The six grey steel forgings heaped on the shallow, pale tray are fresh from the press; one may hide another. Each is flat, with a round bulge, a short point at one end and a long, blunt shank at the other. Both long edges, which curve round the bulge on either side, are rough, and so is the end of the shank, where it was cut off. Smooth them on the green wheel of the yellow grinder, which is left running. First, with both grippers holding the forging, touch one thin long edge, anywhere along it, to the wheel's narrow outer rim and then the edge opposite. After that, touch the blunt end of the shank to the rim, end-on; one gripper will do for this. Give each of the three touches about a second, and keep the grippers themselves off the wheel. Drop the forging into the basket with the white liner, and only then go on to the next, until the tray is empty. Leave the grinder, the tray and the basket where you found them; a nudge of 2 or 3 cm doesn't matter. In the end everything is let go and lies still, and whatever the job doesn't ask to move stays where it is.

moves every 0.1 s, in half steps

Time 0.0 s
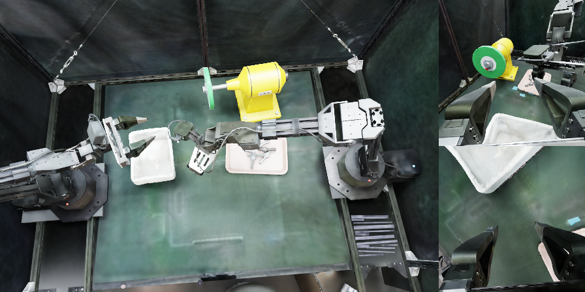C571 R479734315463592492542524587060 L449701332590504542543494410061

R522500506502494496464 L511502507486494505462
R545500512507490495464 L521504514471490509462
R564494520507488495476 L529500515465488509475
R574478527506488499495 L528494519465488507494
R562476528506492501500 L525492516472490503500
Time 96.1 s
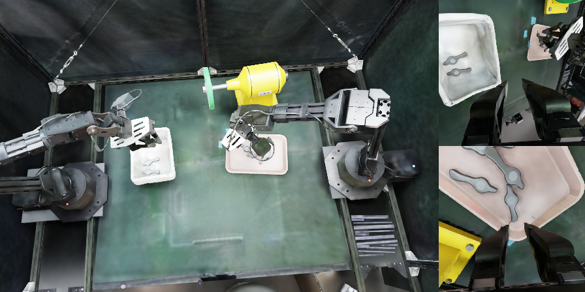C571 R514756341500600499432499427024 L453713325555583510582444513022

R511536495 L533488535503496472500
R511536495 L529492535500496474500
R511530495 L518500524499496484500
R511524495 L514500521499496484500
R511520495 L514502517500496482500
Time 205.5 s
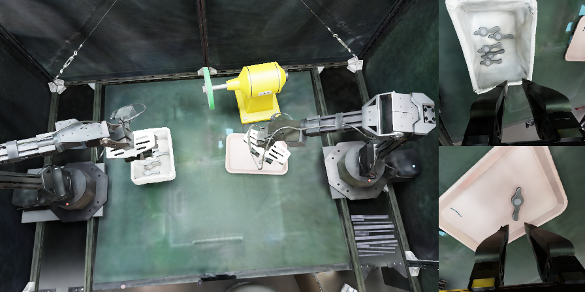C571 R534751324502600499583498444024 L443725317525597505595474515022

hold
hold
hold
hold
hold
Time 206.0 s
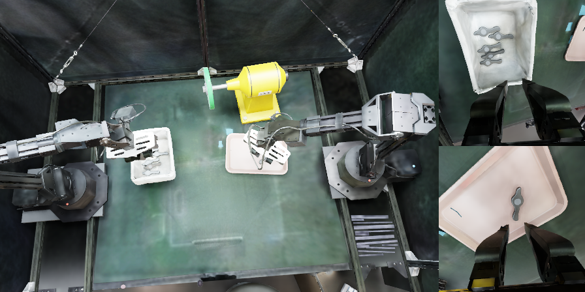C571 R534751324502600499583498444024 L443725317525597505595474515022

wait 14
R498506498 L502488500500500496500
R498512496 L502476502
R498518496 L509468509503498486500
R501522494 L515466515504498476500
R503526494 L524468522505498472500
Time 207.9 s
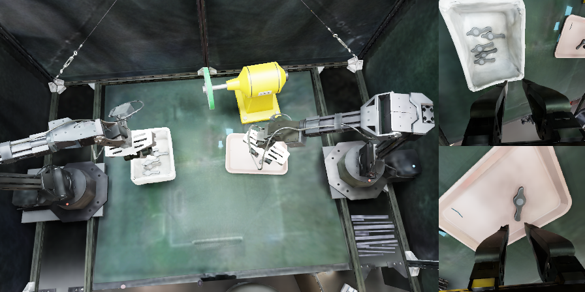C571 R534753324500600499582500443024 L445720318534594506593466514022

R505526494 L526474528503496472500
R505526494 L529480531502496474500
R503524494 L531480535503496472500
R505526494 L533484537502498474500
R503526494 L535484537503496472500
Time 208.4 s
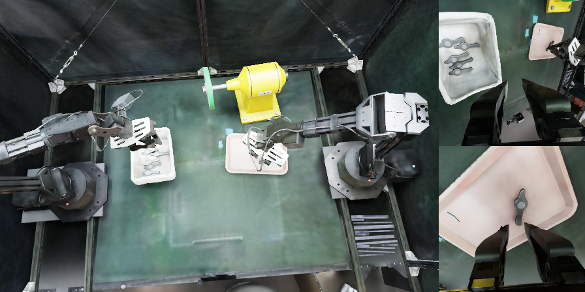C571 R534756324500600499582500443024 L453713325553584509583446513022

R505528494 L533488537502496474500
R505526494 L531492533502496476500
R505520494 L518498524499496484500
R505514494 L516498522499496484500
R505510494 L514500519500496482500
